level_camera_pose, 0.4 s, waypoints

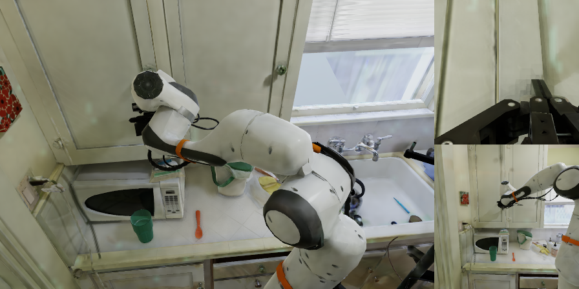R -230 491 841, -20 62 76, -97 -1 -25, 0. Camera 1077, 0 61 79, 100 0 0
R443623460480562576403499475000

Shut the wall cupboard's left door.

R444622460481562576403500476000
